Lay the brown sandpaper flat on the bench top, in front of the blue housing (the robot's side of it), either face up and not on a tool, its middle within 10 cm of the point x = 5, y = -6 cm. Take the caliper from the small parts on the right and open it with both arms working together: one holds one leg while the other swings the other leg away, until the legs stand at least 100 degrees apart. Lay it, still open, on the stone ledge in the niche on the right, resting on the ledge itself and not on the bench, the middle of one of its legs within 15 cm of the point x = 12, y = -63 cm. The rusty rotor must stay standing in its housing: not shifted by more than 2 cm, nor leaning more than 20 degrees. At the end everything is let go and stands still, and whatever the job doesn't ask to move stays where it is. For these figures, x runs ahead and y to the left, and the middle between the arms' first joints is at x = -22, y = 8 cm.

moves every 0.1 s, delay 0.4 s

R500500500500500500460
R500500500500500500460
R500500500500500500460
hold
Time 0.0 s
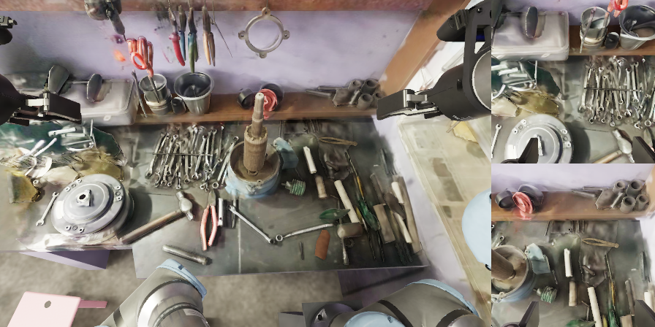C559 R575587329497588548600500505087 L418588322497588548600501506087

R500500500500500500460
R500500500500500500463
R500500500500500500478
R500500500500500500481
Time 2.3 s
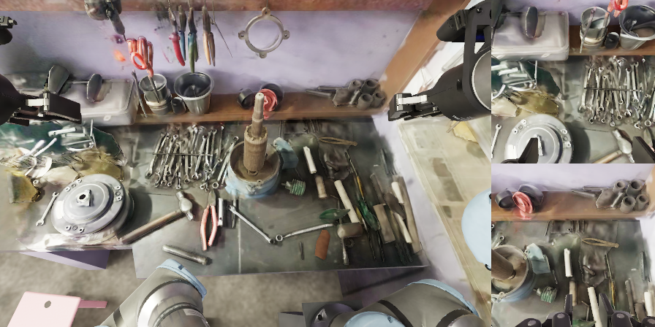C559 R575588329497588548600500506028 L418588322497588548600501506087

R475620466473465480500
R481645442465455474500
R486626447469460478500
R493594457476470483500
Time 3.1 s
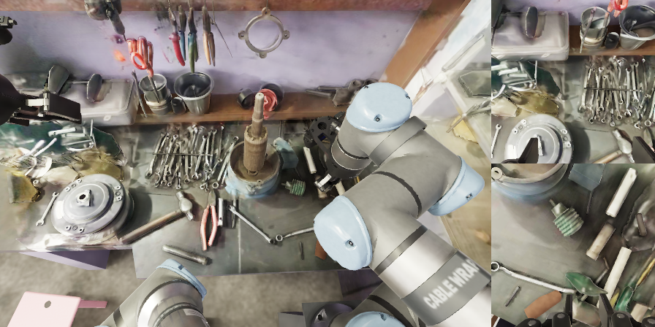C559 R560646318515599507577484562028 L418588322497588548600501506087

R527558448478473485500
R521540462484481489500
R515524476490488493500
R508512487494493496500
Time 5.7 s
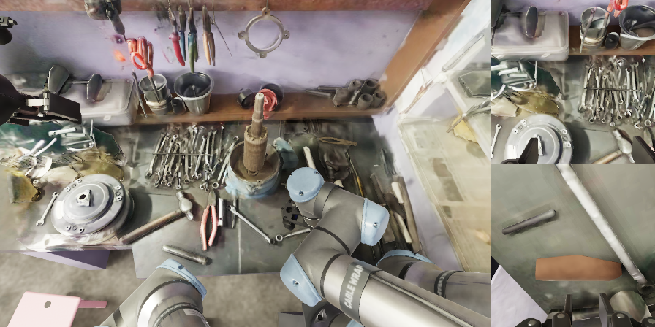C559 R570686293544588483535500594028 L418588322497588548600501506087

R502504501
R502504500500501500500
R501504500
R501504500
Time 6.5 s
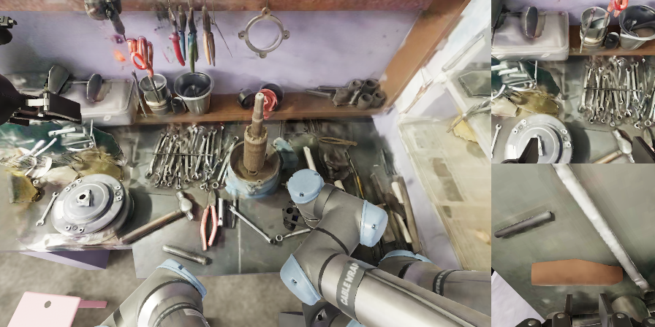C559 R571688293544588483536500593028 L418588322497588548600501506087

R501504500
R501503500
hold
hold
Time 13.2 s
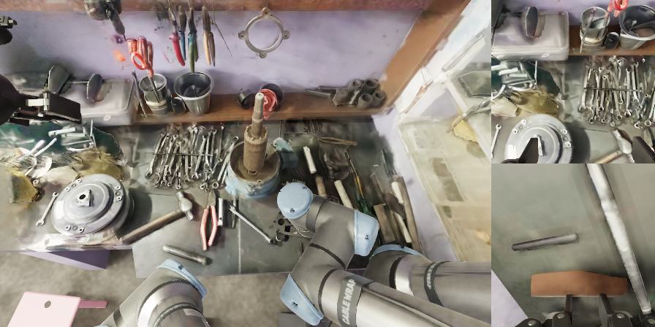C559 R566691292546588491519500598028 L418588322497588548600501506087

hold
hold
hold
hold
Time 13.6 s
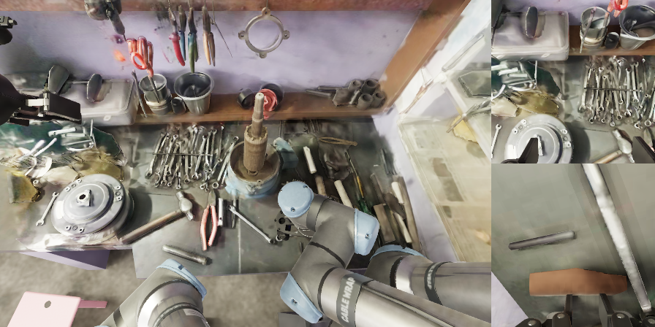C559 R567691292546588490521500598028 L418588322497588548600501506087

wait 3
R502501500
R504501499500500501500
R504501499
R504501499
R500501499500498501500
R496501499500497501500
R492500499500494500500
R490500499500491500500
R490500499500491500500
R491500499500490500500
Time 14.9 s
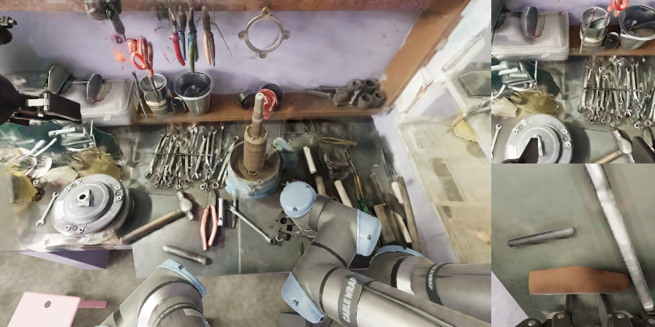C559 R568691292546588490521500598028 L418588322497588548600501506087

R491500499500490500500
R491500499500490500500
R493500499500492500500
R493500499500493500500
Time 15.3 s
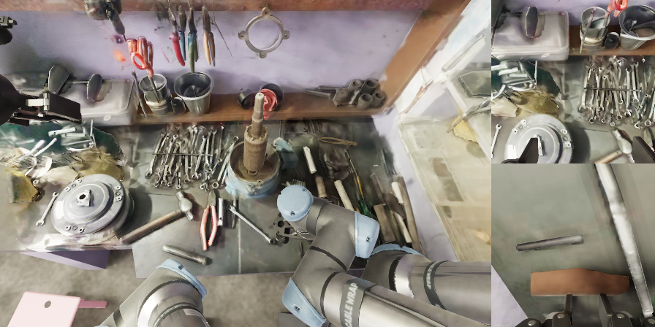C559 R566691292546588492516500599028 L418588322497588548600501506087

R493500499500494500500
R493500499500494500500
R493500499500494500500
R494500500500494500500
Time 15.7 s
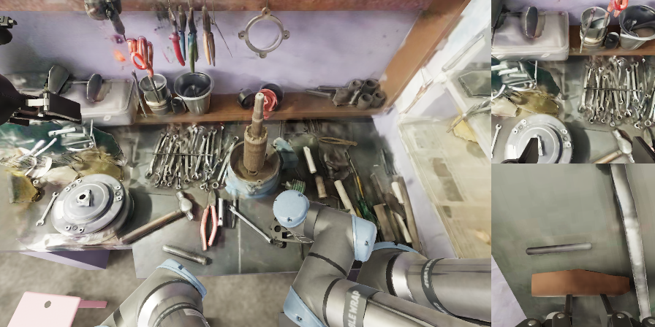C559 R564691292547588496508500600028 L418588322497588548600501506087

R494500500500494500500
R494500500500495500500
R494500500500495500500
R494500500500495500500
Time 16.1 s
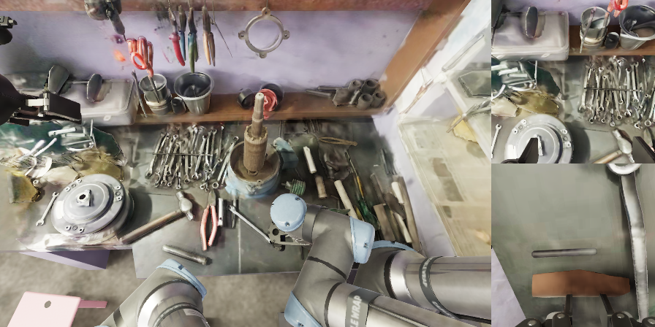C559 R563691291547588498504500600028 L418588322497588548600501506087

R500500500500500500500
hold
hold
hold
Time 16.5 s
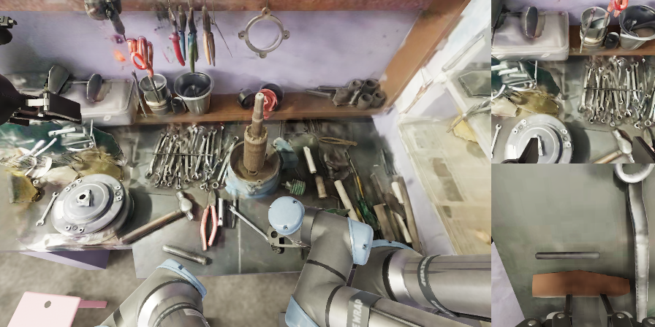C559 R562691291547588500499500600028 L418588322497588548600501506087

hold
hold
hold
hold
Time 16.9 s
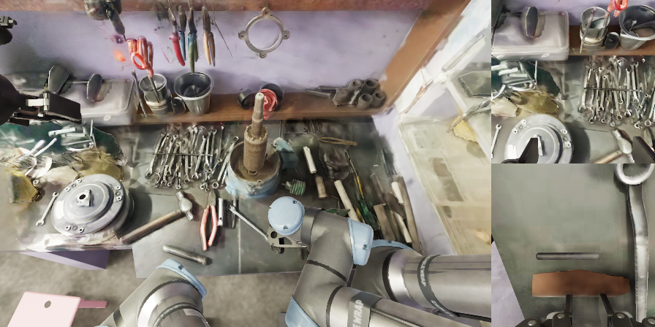C559 R562691291547588501499500600028 L418588322497588548600501506087

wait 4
R501500500
R503500500
R505500500
R505500500
R506501500
R503501499
R501501499
R499501499
R497501498
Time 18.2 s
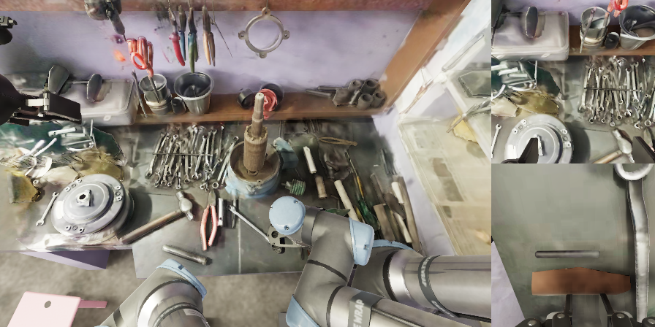C559 R562691292547588500499500600028 L418588322497588548600501506087

R497501498500499500500
R497501498
R497500498500498500500
R497500498
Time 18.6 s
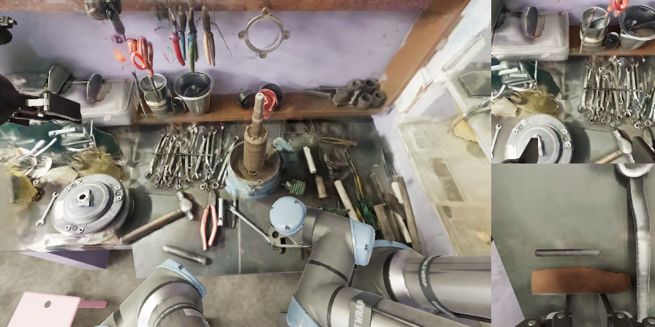C559 R563691291547588501499500600028 L418588322497588548600501506087

R497500498
R498500498500498500500
R498500498
R498500499500498500500
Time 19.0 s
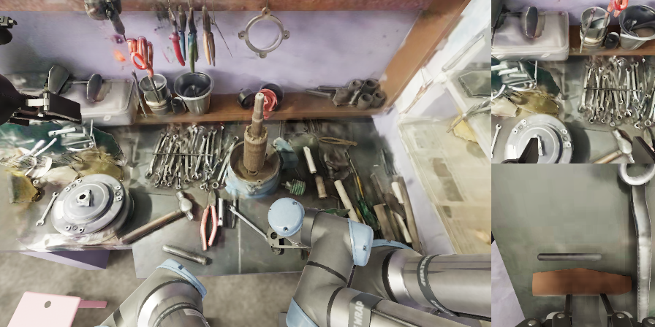C559 R562691291547588501498500600028 L418588322497588548600501506087

R498501499
R498501499500498500500
R498501499
R498501499
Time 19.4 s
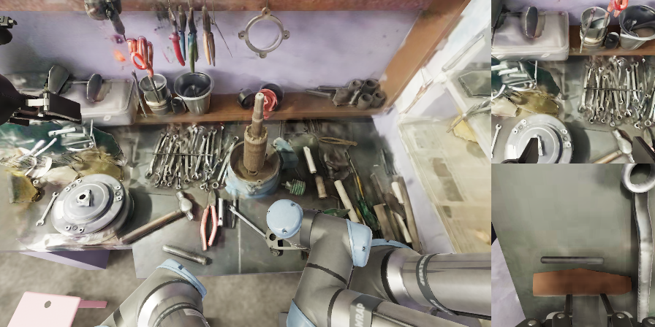C559 R561691291547588502497500600028 L418588322497588548600501506087

hold
hold
hold
hold
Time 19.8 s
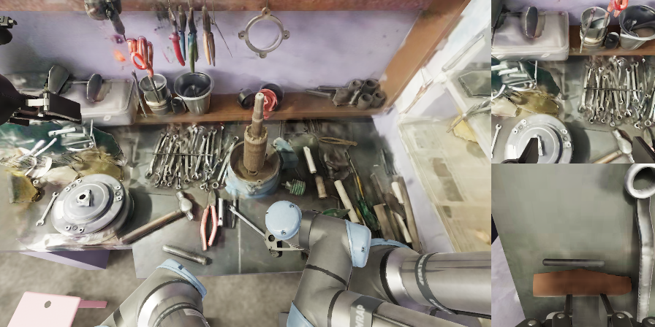C559 R560691291547588503495500600028 L418588322497588548600501506087

hold
R499500499
R498500499
R497500498
R497500498
R497500498
R498500499
R498494500
R499488500
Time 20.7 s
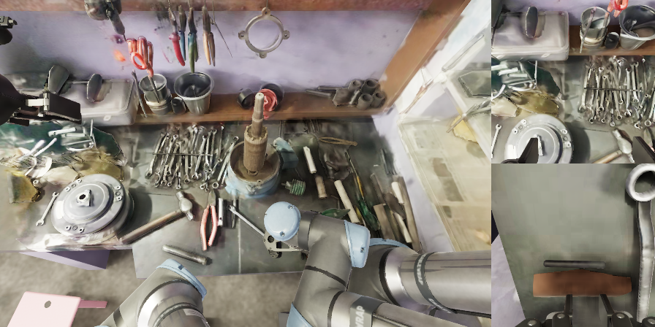C559 R560691291547588503494500600028 L418588322497588548600501506087

R501472509
R503458518
R508447535
R512440549
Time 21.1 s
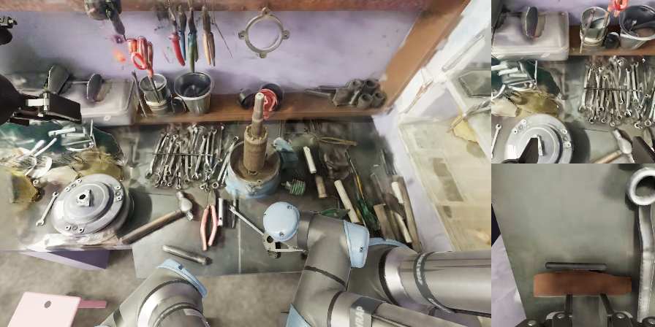C559 R559691290547588503494500600028 L418588322497588548600501506087

R513451547
R513463540
R511476530
R509485522
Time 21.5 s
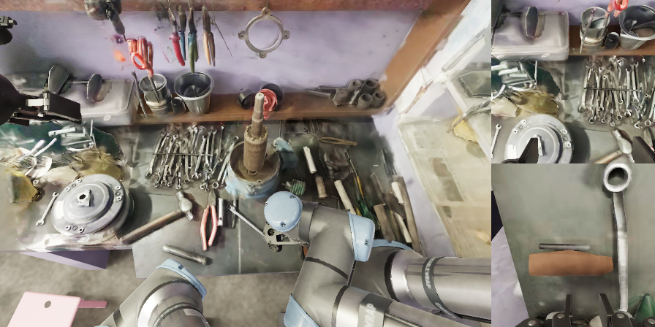C559 R559683294547588503494500600028 L418588322497588548600501506087

R508490517
R507493514
R506494512
R505495511
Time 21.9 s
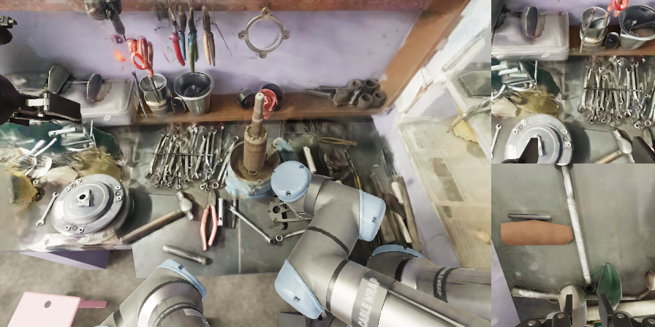C559 R561673304546589503494500600028 L418588322497588548600501506087

R504496510
R504497509
R504497508
R504497507
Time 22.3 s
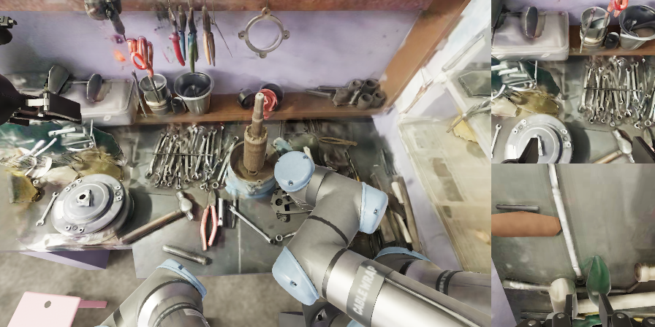C559 R563671308547588503494500600028 L418588322497588548600501506087

R503497507
R503498506
R503498505
R503498505
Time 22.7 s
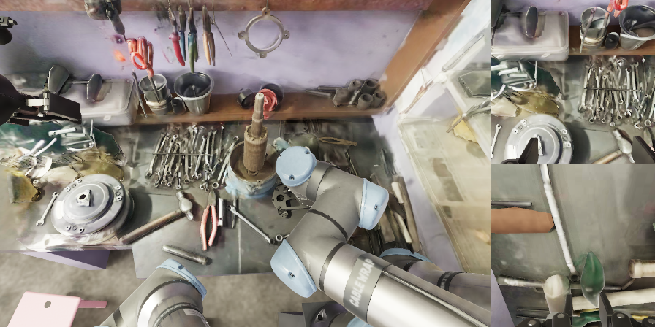C559 R564670310547588503494500600028 L418588322497588548600501506087

R503498504
R502498504
R502498504
R502499504
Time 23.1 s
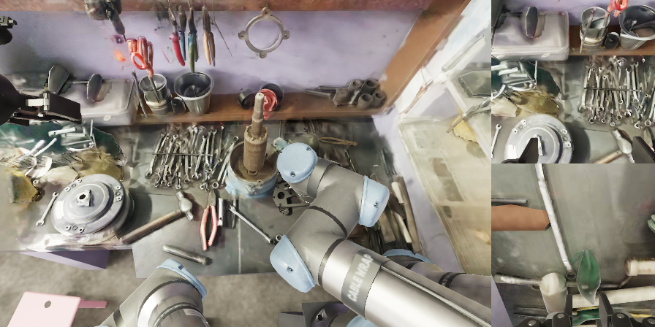C559 R564669312547588503494500600028 L418588322497588548600501506087

R502499504
R502499504
R503498504
R503498504
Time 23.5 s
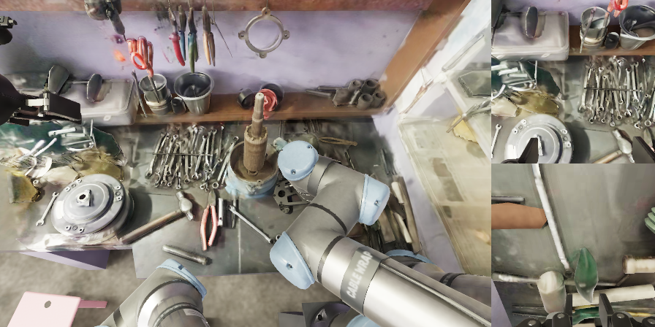C559 R565669312547588503494500600028 L418588322497588548600501506087

R503498504
R502499503
R502499502
R501500502
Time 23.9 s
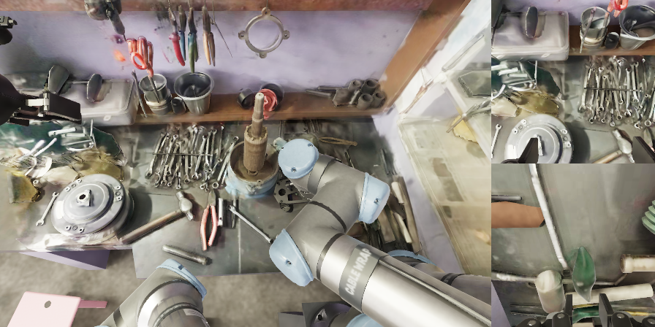C559 R565668313547588503494500600028 L418588322497588548600501506087

hold
hold
hold
hold
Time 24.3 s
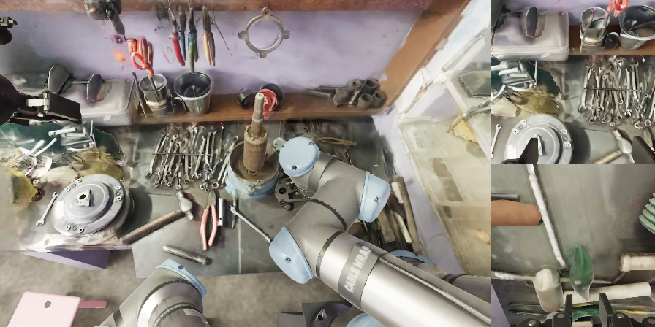C559 R565668314547588503494500600028 L418588322497588548600501506087

hold
R500499502499499501500
R497498510497500503500
R495497523495501506500
R494497539493501509500
R496498559491502513500
R503501579491502517500
R515505598492501521500
R532512613494500523500
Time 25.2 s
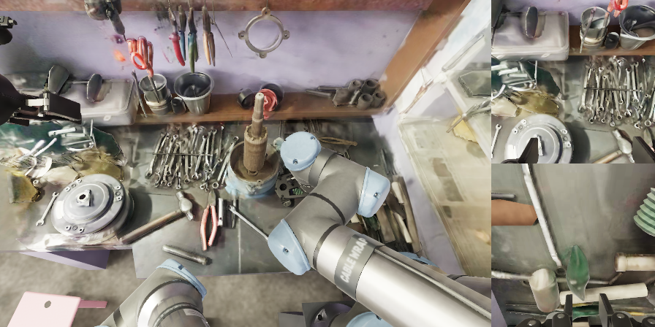C559 R565668317545589501494502600028 L418588322497588548600501506087

R552518623497499524500
R547517597499499519500
R563522596502498518500
R577526592504498517500
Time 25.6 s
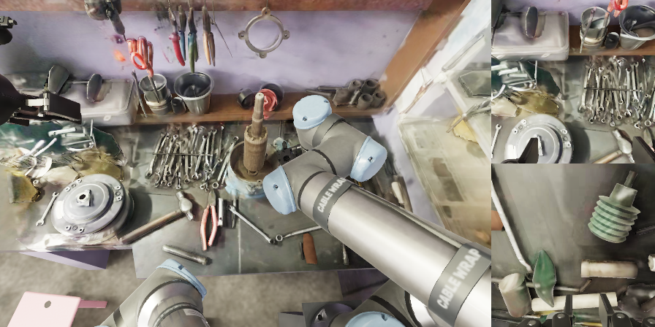C559 R564667331535593494495508600028 L418588322497588548600501506087

R591530590506497516500
R575525569505498512500
R577525560506498510500
R570523548506498508500
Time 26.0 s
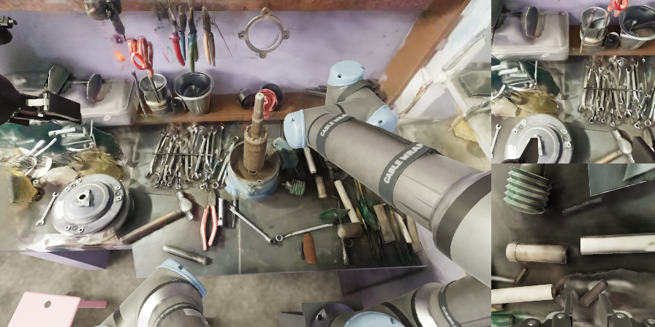C559 R576671360516598492493510599028 L418588322497588548600501506087

R558519537505498506500
R541514525504499505500
R525509514502499503500
R512505507
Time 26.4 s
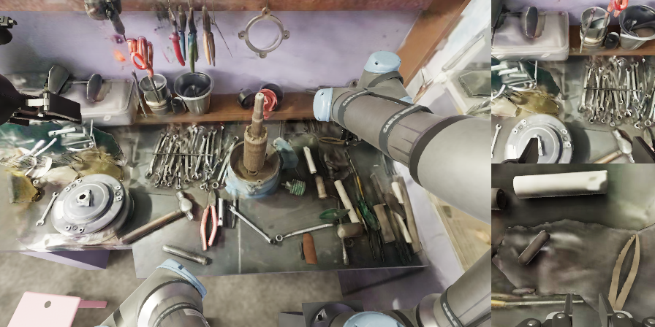C559 R595678379505600496490504599028 L418588322497588548600501506087

R505502503
R502501501
hold
hold
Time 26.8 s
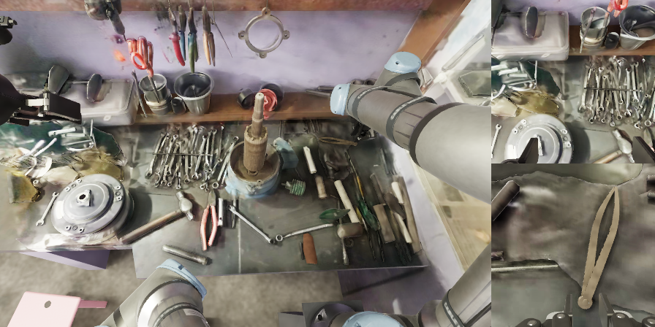C559 R607681386501600500489501599028 L418588322497588548600501506087

hold
hold
hold
R500501500
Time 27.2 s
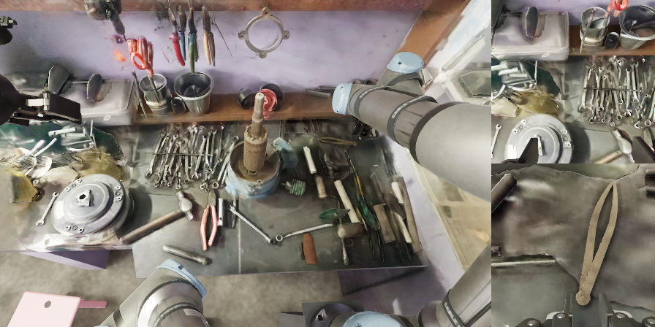C559 R608682387500600500489500599028 L418588322497588548600501506087

R500502500
R501503500
R501503500
R502503500
R502504500
R502504500
R502504500
R502504500
R503504500
R503504499
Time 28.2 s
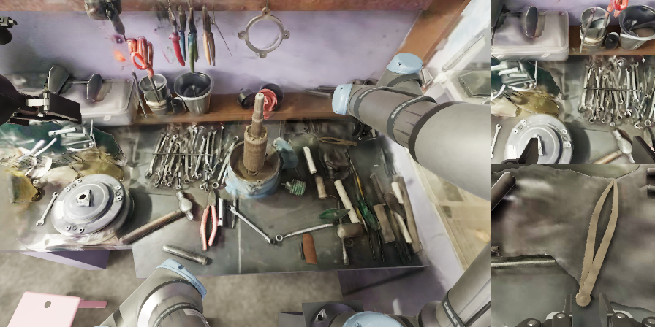C559 R608683387500600500489500599028 L418588322497588548600501506087

R503504499
R503504499
R503504499
R502504500
